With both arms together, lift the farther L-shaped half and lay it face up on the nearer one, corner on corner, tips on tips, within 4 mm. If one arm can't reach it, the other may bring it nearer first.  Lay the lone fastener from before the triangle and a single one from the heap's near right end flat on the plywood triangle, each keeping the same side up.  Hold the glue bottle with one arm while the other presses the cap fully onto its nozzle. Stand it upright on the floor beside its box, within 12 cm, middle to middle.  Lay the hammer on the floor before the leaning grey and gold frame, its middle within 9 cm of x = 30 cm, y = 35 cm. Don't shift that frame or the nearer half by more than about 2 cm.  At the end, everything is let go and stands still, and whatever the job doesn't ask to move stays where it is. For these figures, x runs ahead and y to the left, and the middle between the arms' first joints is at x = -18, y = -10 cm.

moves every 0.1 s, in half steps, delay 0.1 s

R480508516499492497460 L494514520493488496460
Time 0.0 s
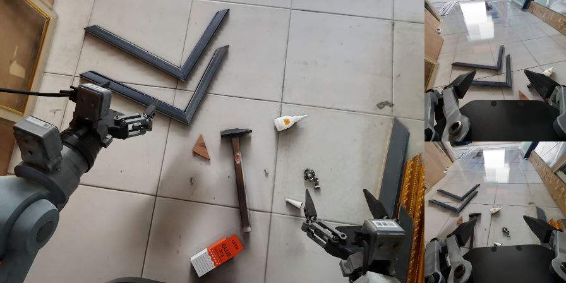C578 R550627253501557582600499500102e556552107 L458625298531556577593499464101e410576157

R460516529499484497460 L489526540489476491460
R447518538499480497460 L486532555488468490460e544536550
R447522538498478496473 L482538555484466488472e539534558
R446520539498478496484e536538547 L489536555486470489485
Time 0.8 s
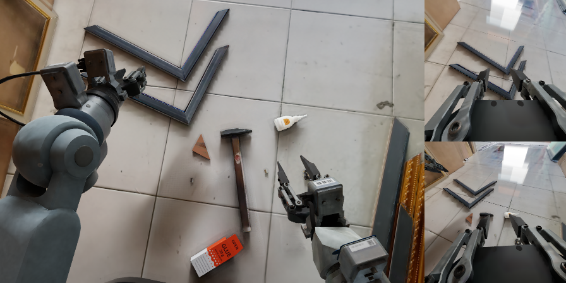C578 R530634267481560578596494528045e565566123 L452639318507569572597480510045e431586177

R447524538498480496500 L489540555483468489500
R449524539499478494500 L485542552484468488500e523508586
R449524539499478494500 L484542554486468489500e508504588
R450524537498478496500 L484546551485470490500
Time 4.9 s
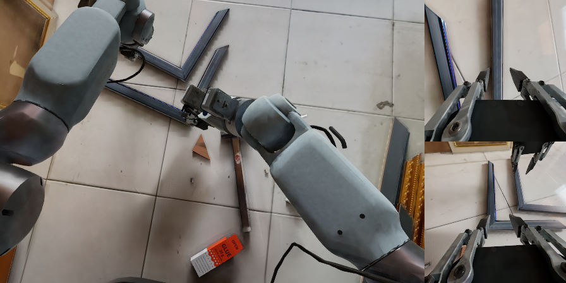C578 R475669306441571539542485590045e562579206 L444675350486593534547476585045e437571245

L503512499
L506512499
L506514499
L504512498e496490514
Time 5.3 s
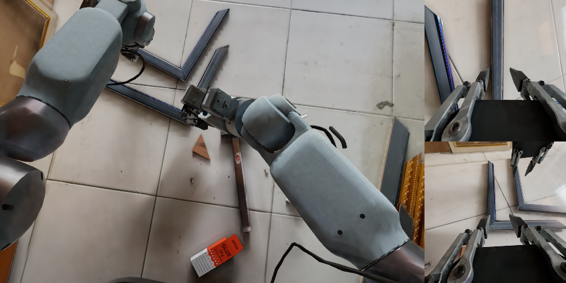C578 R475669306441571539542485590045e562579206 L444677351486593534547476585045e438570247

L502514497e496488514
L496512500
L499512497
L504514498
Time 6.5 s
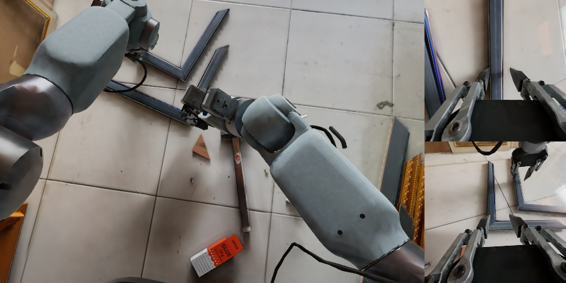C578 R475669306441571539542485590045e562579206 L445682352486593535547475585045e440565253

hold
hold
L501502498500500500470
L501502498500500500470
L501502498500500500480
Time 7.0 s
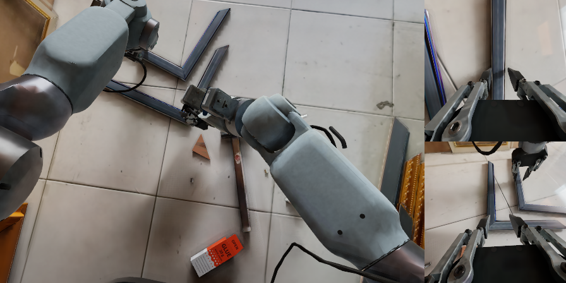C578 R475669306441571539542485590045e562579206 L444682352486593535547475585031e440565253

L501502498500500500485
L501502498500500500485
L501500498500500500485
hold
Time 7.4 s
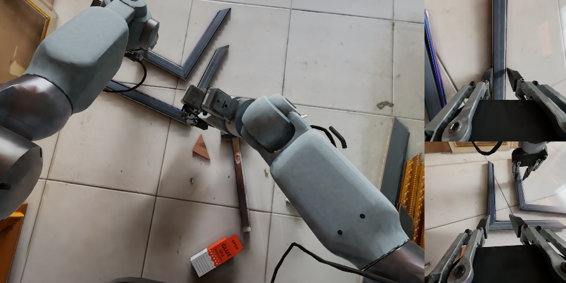C578 R475669306441571539542485590045e562579206 L444682352486593535547475585031e440565253

hold
hold
hold
L500486500
L500472500
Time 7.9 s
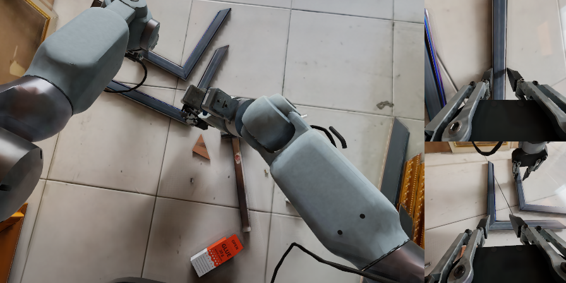C578 R475669306441571539542485590045e562579206 L444682352485593535547476585031e439566252

L501464487
L505460470503498499490
L506470454504496498490
L510474452504496498490
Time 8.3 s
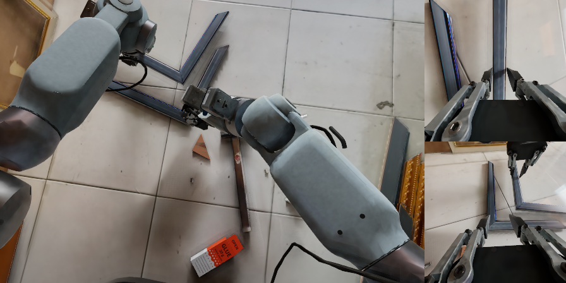C578 R475669306441571539542485590045e562579206 L444676344484593533546477586031e431574241

L505482448e453526444
L505484448504498498490e452520448
L501490446503498499490
L507496448
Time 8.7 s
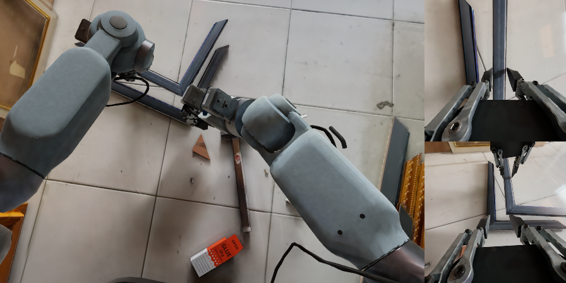C578 R475669306441571539542485590045e562579206 L443674331483593533543476587031e423579229

L505496470
L500498478503498499490
L500502478
L499506476500498500490e479500489
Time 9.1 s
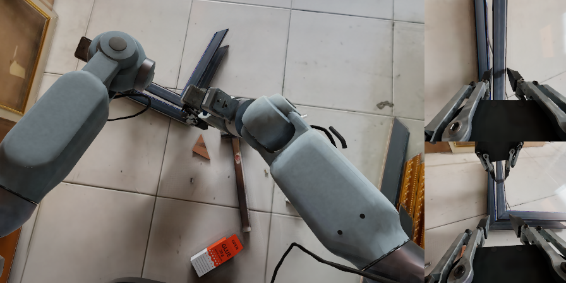C578 R475669306441571539542485590045e562579206 L444676324484593533542476587031e420581223

L497502482e479496496
L498498492
L503502495
L502506497
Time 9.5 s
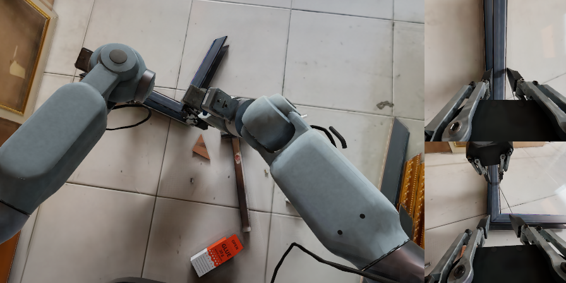C578 R475669306441571539542485590045e562579206 L444677321483593533542476588031e418582221

L501508498
L500512496502498501490
L500510496
L501504498e488494507
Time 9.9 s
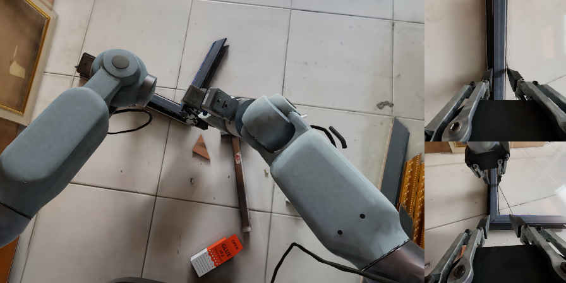C578 R475669306441571539542485590045e562579206 L444679320483593533541476588031e417582220

Le487494509
hold
hold
hold
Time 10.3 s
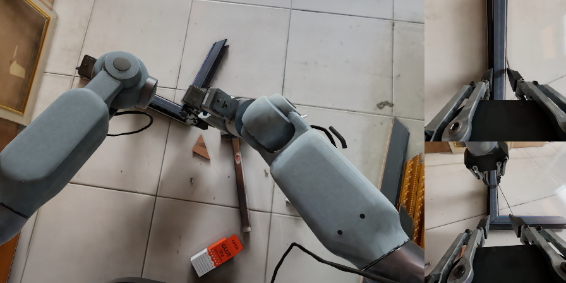C578 R475669306442571539542485590045e562579206 L444679320483593534541476588031e416581221

R494502501
R489504502
R487504501
R487504501497500501500
R486504503e497494519
R487502501e500492519
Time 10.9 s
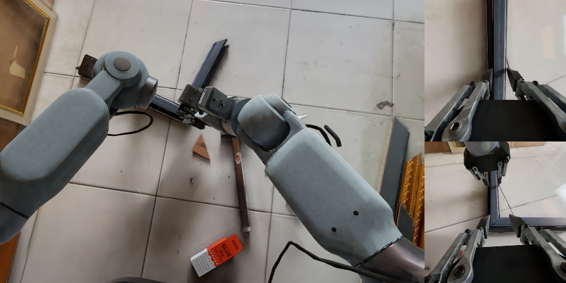C578 R472670307441571538542487590045e561579208 L444679320483593534541476588031e416581221

R490506501
R490510501497500501500
R487506501
R487506501
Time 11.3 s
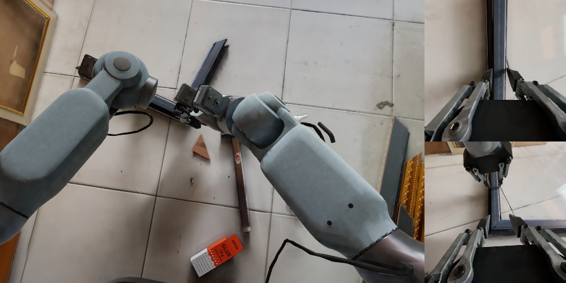C578 R470671307441571538542487590045e560578210 L444679320483593534541476588031e416581221

R488508500
R488508500497500501500e498492518
R492508502e499490521
R495512504
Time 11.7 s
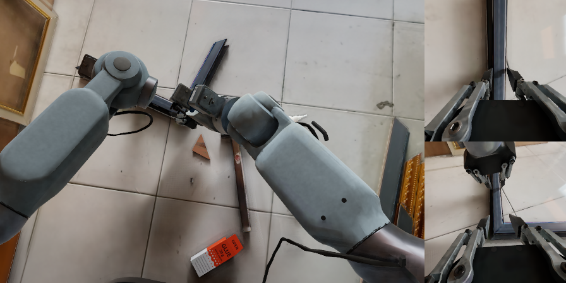C578 R468672307441572537542489590045e558578212 L444679320483593534541476588031e416581221

R493512500
R491510499499500502500
R494512501
R494512501497500501500e495492516
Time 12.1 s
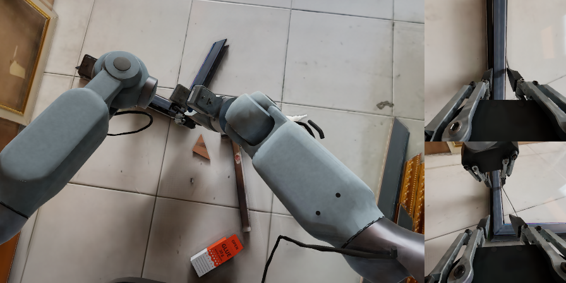C578 R467675307441571537542489590045e557577214 L444679320483593534541476588031e416581221

R494512501e495492518
R496512502499498502500
R498514499
R501516498
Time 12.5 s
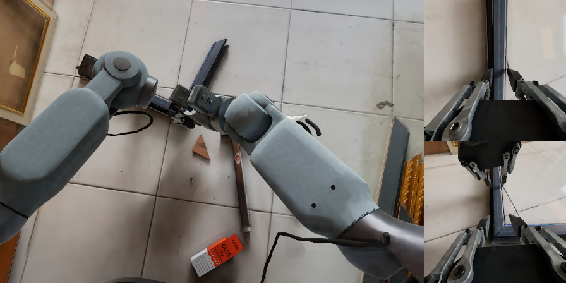C578 R467677308440571536542491590045e555576216 L444679320483593534541476588031e416581221

R498514499497500501500
R497512498
R497512501
R498514499e496494514
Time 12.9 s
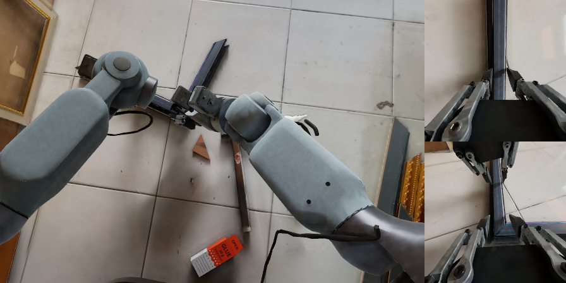C578 R467679308440572535543492590045e553576218 L444679320483593534541476588031e416581221

R497512498e499492513
R500514500
R498514499
R500512500
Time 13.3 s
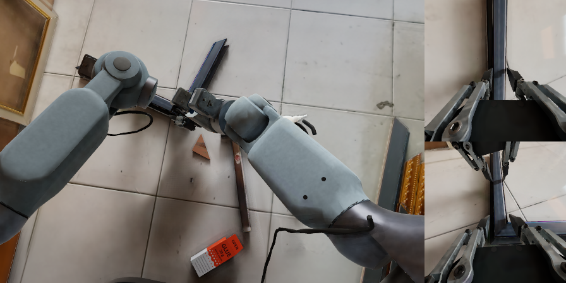C578 R466681308439571535542492590045e552575219 L444679320483593534541476588031e416581221

R500500500
R500500500500500500500
hold
hold
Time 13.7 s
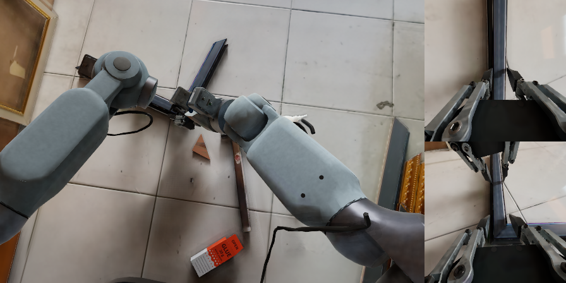C578 R466681308439571535542492590045e552575220 L444679320483593534541476588031e416581221

hold
R498500499
R498500499500500500470
R498500499500500500470
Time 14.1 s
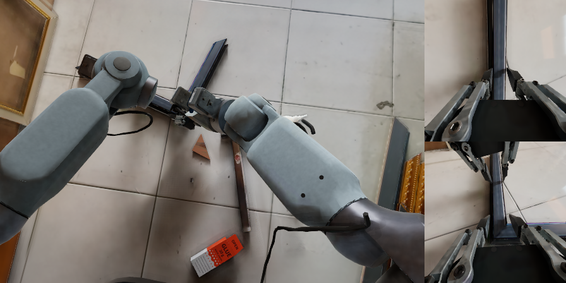C578 R466681308439571535542492590041e552575220 L444679320483593534541476588031e416581221

R498500499500500500480
R498500499500500500485
R498500499500500500485
R498500499500500500485
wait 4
R500486500 L500486500
R500470500 L500472500
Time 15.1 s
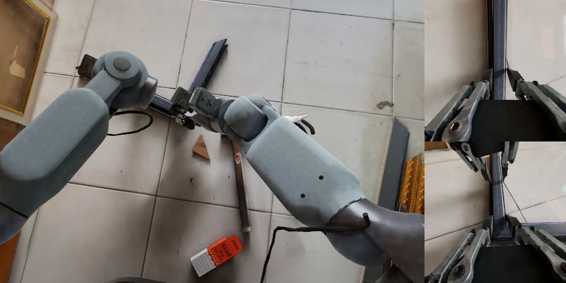C578 R465680308439571535543492590031e553575219 L443678319483593533541476588031e416581221

R509462497500496500490 L510464495501498498490
R518462490 L518462487501496498490
R516488494502496501490 L516488489500496500490
R507510497 L508510495
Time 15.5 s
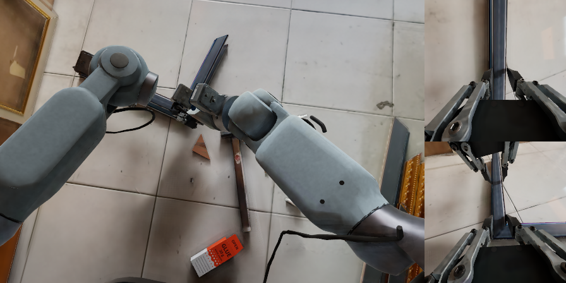C578 R468675307438571534541491591031e558575218 L446672318482593533539476589031e415582219

R505520496500496500490 L504522493500498500490
R504518498e494492517 L502518494
R504516498e496492517 L502516497e497496508
R504514500 L503516499e495496511
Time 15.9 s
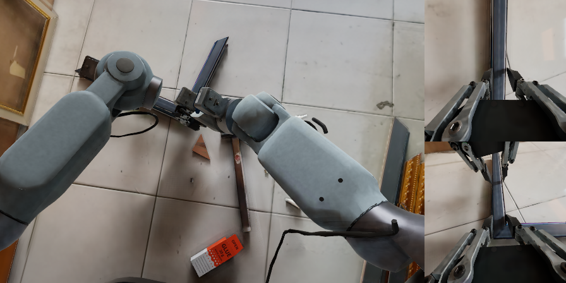C578 R469678306438571533539492591031e558574219 L446676317482593533538476589031e416582219

R501514503 L502514501
R501508503 L501508503
R503504502 L502506501
R503504502 L504506500
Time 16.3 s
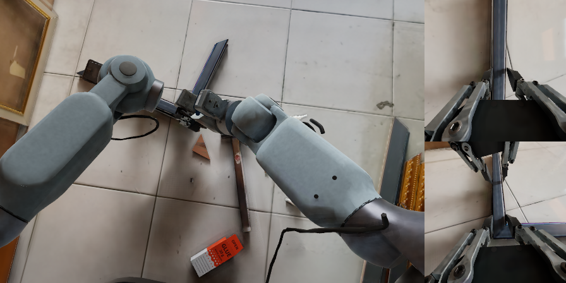C578 R469680306438571533539492592031e556574220 L446678317482593533538476589031e416581220

R502504501 L502504501
hold
hold
hold
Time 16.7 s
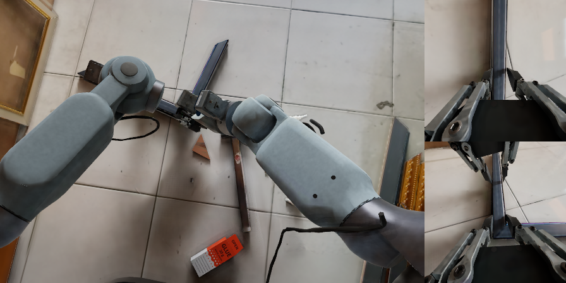C578 R469681306438571533539491592031e556574220 L446679317482593533538476589031e416581220

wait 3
R500496500 L500496500
R500492500 L500492500
R494490498500502500490 L496492500
R489492495500506500490 L493494500500504500490
R489498495 L492498497
R493502496 L495502497
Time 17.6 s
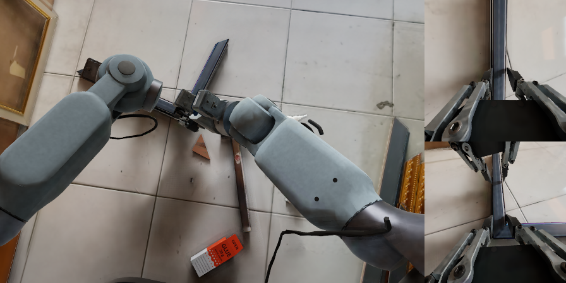C578 R468680306439571534541491591031e556574219 L445678317482593533540476589031e415581220

R497506501 L498504499
R497508501 L498506499e491496506
R498506499e499494509 L498504499e491496506
Re502494508
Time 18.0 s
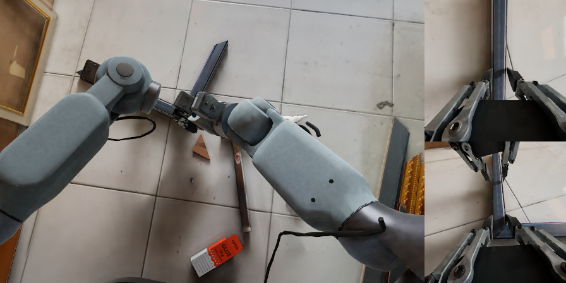C578 R467681305439571535542492591031e556574219 L445679317482593533540476588031e414581221

hold
hold
hold
R502500501500500500514 L501500498500500500514
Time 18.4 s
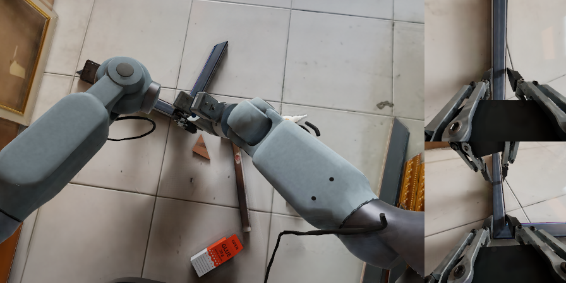C578 R467681306439571535541492591031e556574220 L445679317482593533540476588031e414581221

R502500501500500500514 L501500498500500500514
R502500501500500500511 L500500500500500500511
hold
hold
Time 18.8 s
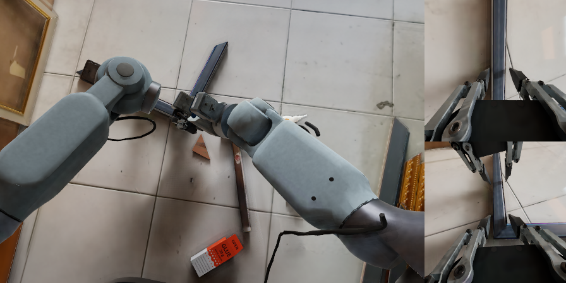C578 R467681305439571534541492591043e557574220 L445679317483593533540476588043e413581221

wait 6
R504488498 L502488497
R508476495 L503474495
R523464486498500499500 L512460484499498497500
R531458477496500495500 L520452472496494495500
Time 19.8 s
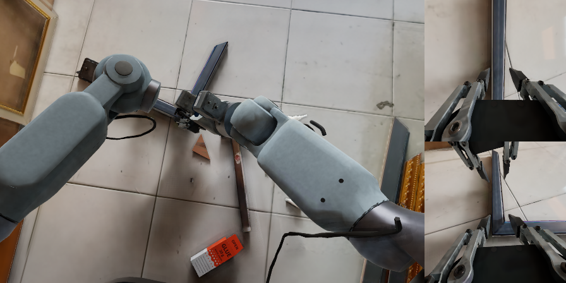C578 R470677304440572534541492591043e562573219 L445674315482593532539476589043e412581220

R540464471495498492500 L530458460494492494500
R537468469495498492500 L535464456495490492500
R544476469495498490471 L538476448494490491477
R545480467495498490471 L541482448494490491477
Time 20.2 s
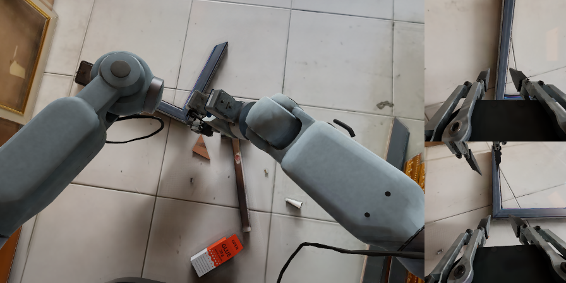C578 R481672299445578531541493591035e574570215 L451667306484595527531479593037e411581216

R548482466495498490480 L543486444493490493484
R550484466495498490495 L541488443493490493500
R549486467495498490500 L542492446494490491500
R549488467495498490500 L541494443494490491500
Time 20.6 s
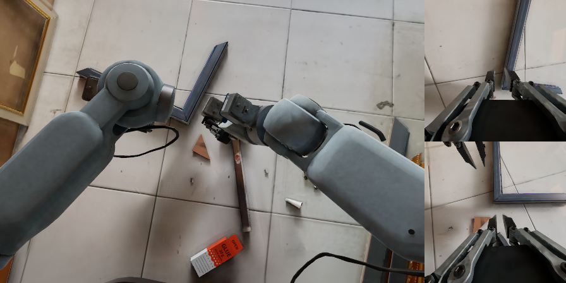C578 R493670292452583527540493591015e584567212 L459665295487597521523483596021e413583211

R549490467495498490500 L539496442493490493500
R552492467495498490500 L540498445493490493500
R552492467495498490500 L540500445493490493500
R552494467495498490500 L539502442493490493500
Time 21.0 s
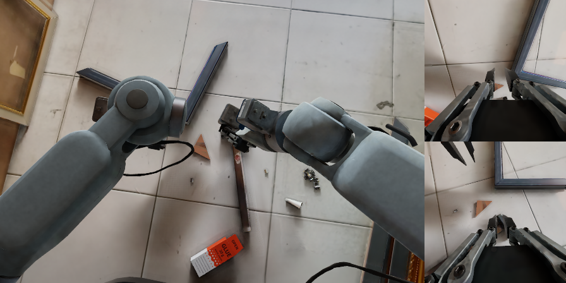C578 R503668287457587524539494592015e590563209 L466665285490598515515486598021e415584207

R552494467493498488500 L539506442493490493500
R553496465494498487500 L541508440493490493500
R554496468496498488500 L539510442493490493500
R553498465495498490500 L541512440493490493500
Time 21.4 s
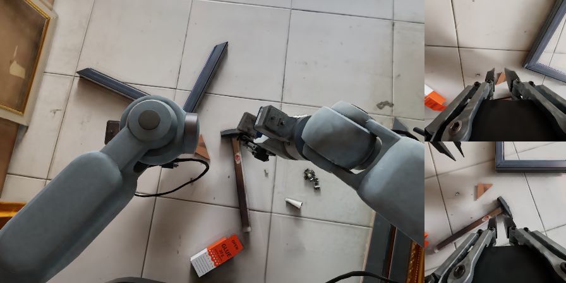C578 R515668280465592520538495592015e597559206 L473666274494599510506491599021e418586201

R554498468493498488500 L537516443493490493500e534508455
R554498468493498488500e528470497 L537520443491490492500e536508452
R554500468495500490500 L530534453493490493500
R557502467496500488500 L522546462493490496500
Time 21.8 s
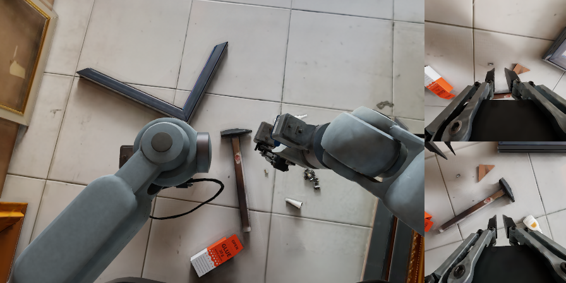C578 R528668273473595515537496593015e603553204 L482670262499600504498496600021e424587193

R555502466494498487500 L510532473494494498500
R554502468493498488500 L502512489
R555504469495500490500
R558506466493500488500
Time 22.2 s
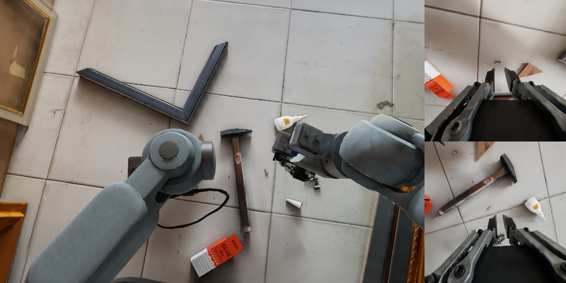C578 R538668268480597511536497593015e607549202 L483674259500600502496498600021e426588190

R556506465493498488500e521470501
R555506469496498488500e521458516
R558508468494498487500
R555510466493498488500
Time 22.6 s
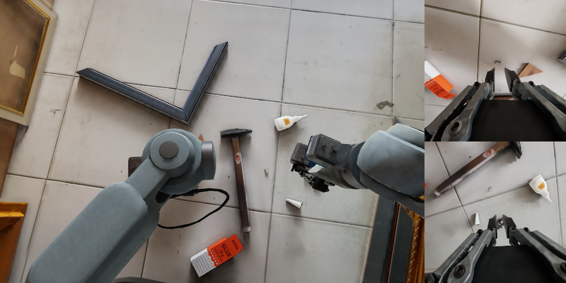C578 R551670260489599506536498593015e611543203 L483675259500600502495498600021e426588190

R535506482497498493500
R531510482497500493500e506482509
R533510481497500491500e503482514
R538512482497498491500
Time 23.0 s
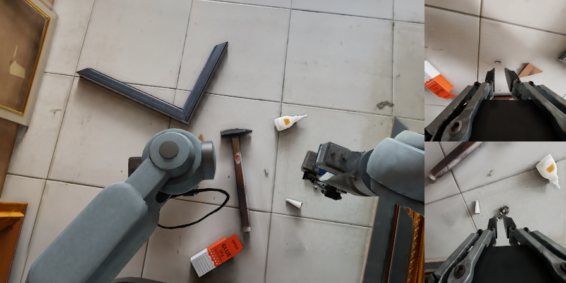C578 R558671256494600504536499593015e613539205 L483675259500600502495498600021e426588190

R524508489e503496499
R518510490498500496500
R514514490
R514514490
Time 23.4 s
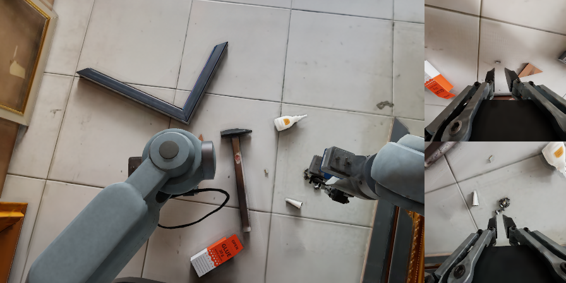C578 R563673254497600502535499594015e613537206 L483675259500600502495498600021e427588190

R509514489499500497500
R511514490e496494517
R511512490498498496500e496490521
R513510494
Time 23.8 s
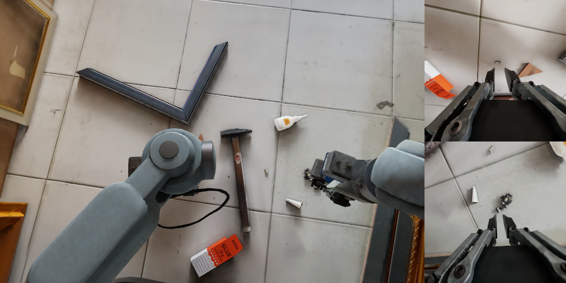C578 R565676252499600501535499594015e613537207 L483675259500600502495498600021e427588190

R507508497
R503504495
R500502496
R499502497
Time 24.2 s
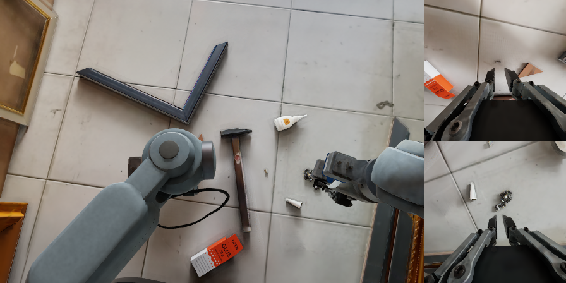C578 R566677252500600501535499594015e612536208 L483675259500600502495498600021e426588190

R499502497
R499502497
R499502497
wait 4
R496514500 L494512498500506500500
R492526502 L489524498500510500500
R494520501 L486520496500508500500
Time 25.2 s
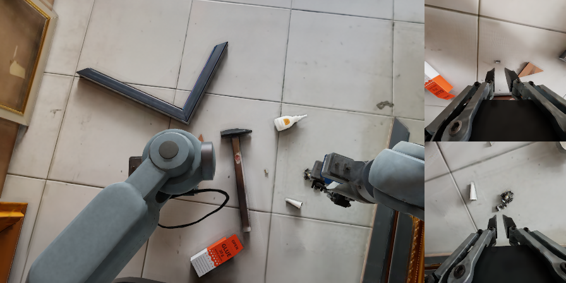C578 R565679252500600501534499594015e611538209 L483677259501600502499498600021e426588190

R501516503498500499500 L492518495500506500500
R502516504e489500521 L493518496500506500500
R500516500e490498522 L494520494499506502500
R505514503501498498500 L493518496499506502500
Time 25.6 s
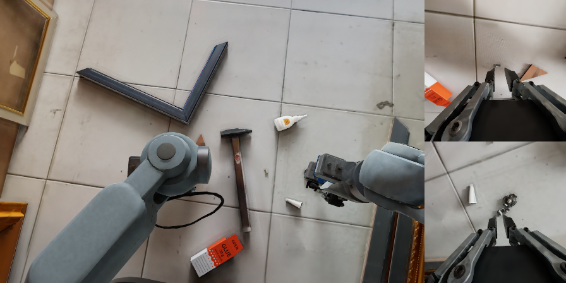C578 R564683252500600500534500594015e609539211 L482680259501600502502498600021e425588191

R504508505 L498512496e488498511
R502508504 L498510499e488498511
R502512501 L497514501
R500512500e492498516 L497514498
